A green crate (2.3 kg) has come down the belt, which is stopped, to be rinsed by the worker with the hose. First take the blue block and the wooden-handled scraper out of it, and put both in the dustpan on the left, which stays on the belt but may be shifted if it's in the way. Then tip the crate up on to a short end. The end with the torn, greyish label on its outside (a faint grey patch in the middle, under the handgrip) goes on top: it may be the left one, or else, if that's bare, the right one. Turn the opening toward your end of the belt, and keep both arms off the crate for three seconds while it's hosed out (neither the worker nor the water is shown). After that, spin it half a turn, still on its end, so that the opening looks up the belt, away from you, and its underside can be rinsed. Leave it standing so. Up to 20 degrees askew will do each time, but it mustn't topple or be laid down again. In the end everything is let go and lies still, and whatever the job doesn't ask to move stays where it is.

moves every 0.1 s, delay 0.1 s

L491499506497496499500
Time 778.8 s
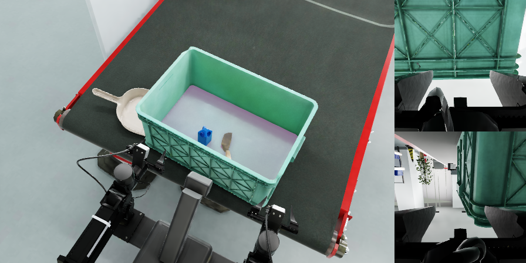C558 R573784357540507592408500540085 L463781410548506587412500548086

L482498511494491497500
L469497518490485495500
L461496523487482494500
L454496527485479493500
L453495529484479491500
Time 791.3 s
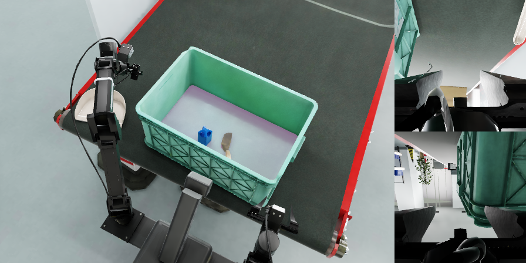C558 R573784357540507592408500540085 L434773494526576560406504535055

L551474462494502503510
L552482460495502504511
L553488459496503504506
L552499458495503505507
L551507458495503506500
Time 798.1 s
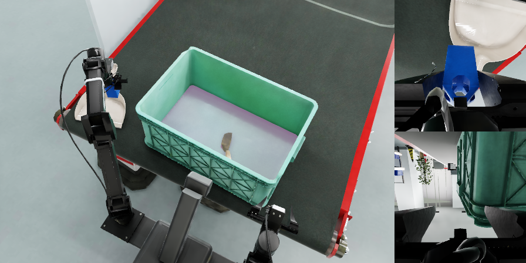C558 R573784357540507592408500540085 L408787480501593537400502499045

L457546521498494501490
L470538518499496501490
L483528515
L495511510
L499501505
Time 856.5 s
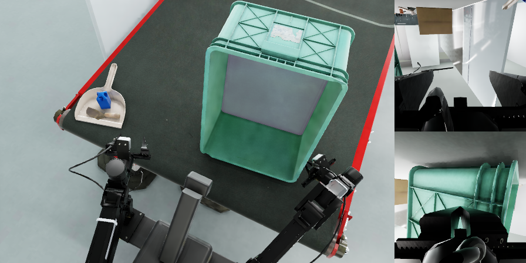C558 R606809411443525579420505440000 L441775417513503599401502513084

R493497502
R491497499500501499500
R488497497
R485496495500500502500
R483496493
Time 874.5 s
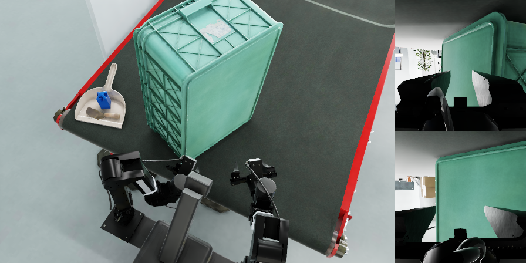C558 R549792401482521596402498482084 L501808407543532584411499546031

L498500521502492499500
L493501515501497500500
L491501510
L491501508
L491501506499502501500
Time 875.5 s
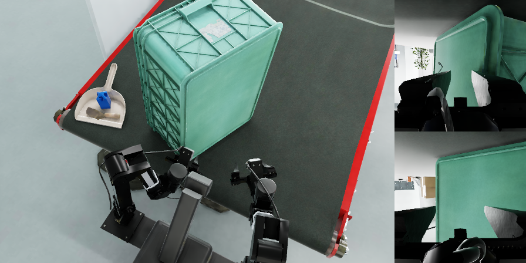C558 R549792400482521596402498482084 L498808415544532584411502546029

L471501520500498504500
L471500521500498503500
L470500524500499503500
L469500526501499503500
L469499528502499503500
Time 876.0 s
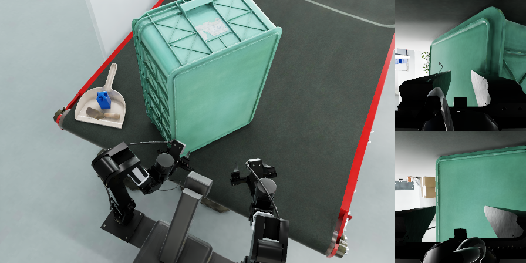C558 R549792400482521596402498482084 L490808421551536578416503554029

L469498528503499503500
L471497529503499502500
L472496531503499502500
L474496532504500502500
L474495533505501502500
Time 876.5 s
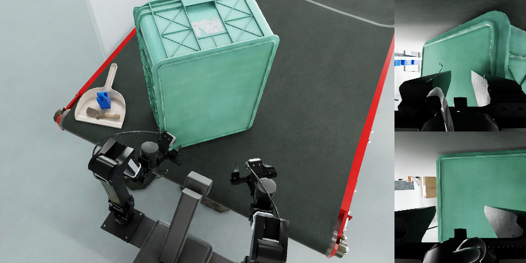C558 R549792400482521596402498482084 L481809429560537571423504563028

L475494535505501501500
L476494535506501501500
L477493536506501501500
L479493536507502500500
L481493536507503500500
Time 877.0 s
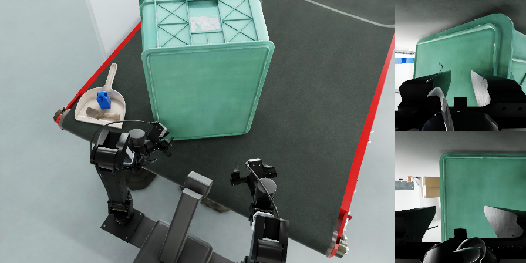C558 R549792400482521596402498482084 L474810439568535564430505572028

L483494535507504500500
L485495534506505500500
L486495534506505500500
L488496532505506499500
L489497532505506499500
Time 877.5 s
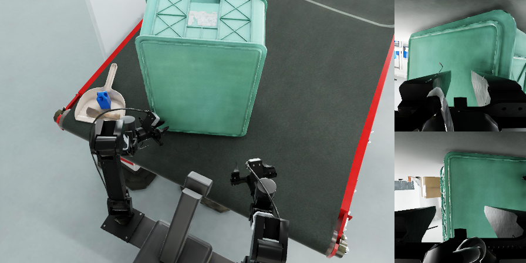C558 R549792400482521596402498482084 L469809451578530555441506580028

L489497533506505499500
L490498533506505499500
L491498533505505500500
L492499532505505500500
L494500530504506499500
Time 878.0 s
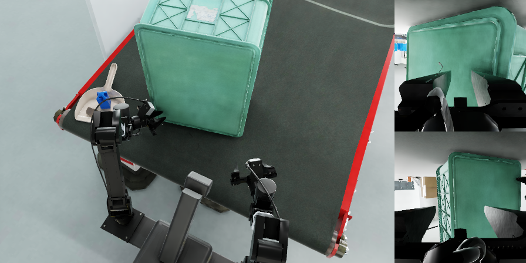C558 R549792400482521596402498482084 L466808464586522545453505588028

L496501529504506499500
L499503528503505499500
L500503527502505499500
L501504526502504499500
L500500500500500500500
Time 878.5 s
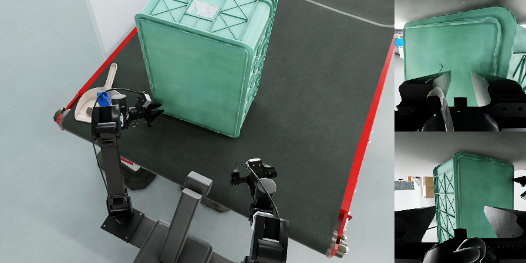C558 R549792400482521596402498482084 L464807473592517537462505592029

L500500500500500500500
L502498500
L501502503
L501506497497501499500
L501505497
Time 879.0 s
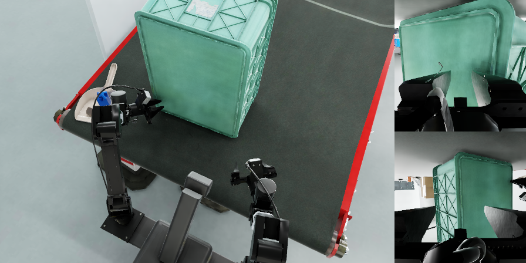C558 R549792400482521596402498482084 L464806475591516537462502593029

L501505497
L500505498
L500504498
L500502499
hold
hold
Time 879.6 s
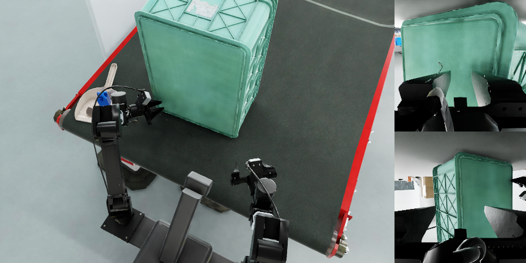C558 R549792400482521596402498482084 L464807474592516536463504593029

L489499492
L478498485
L474490478500490503500
L477484476499481506500
L484479482500474506517
L486480487500471504517
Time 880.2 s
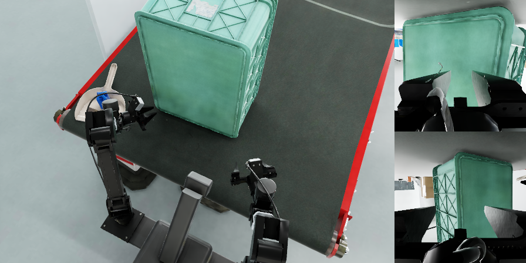C558 R549792400482521596402498482084 L456803465585521548450505586033

L487482489501471502530
L488482490501472502522
L489483491502474501525
L489485491502476500516
L489487492502479500513
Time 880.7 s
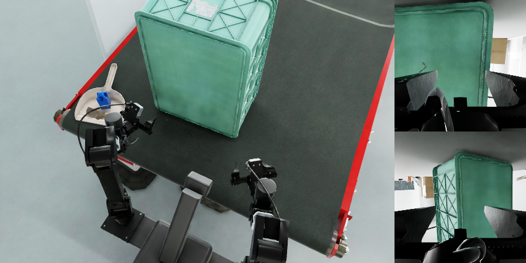C558 R549792400482521596402498482084 L451796457558524578419503559075

L490487493502480500506
L491489494502483500500
L491490494503485500500
L493493497502490500500
L495494500502495500500
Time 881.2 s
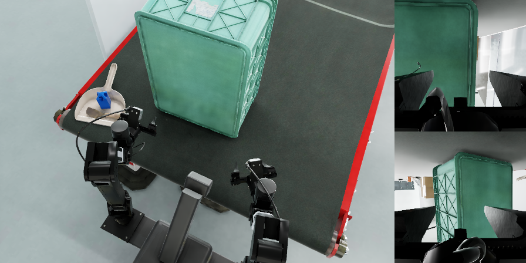C558 R549792400482521596402498482084 L449792453537523590407502537084

L497496501
L498497500
L498497501
L498497501
L498497501
L499498500
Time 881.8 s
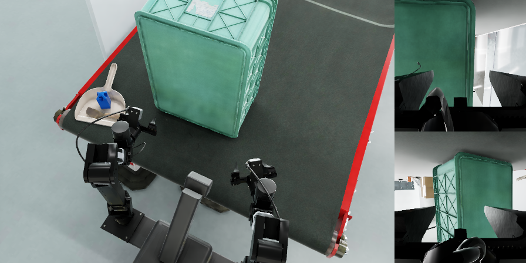C558 R549792400482521596402498482084 L448792453535523591407502535084

hold
hold
hold
hold
hold
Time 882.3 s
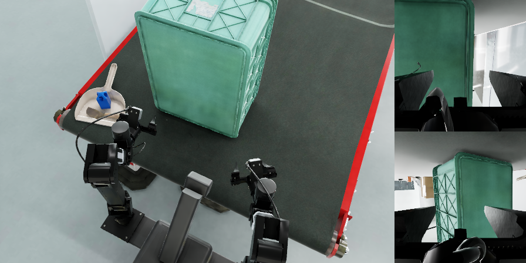C558 R549792400482521596402498482084 L448791453534522591406502535084

hold
hold
hold
hold
hold
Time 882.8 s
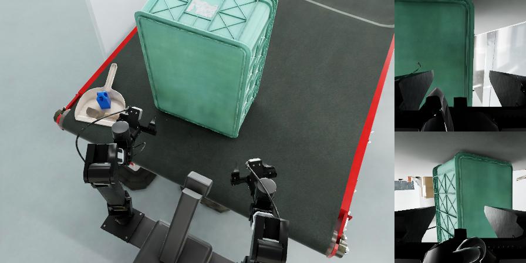C558 R549792400482521596402498482085 L448791453534522591406502535084

hold
hold
hold
hold
hold
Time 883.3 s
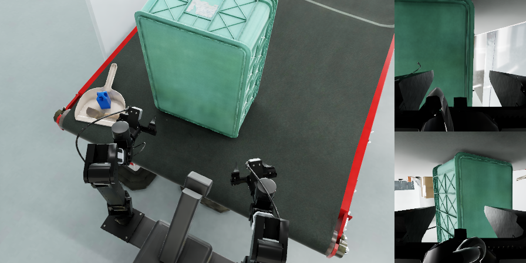C558 R549792400482521596402498482085 L448791453534522591406502535084

done
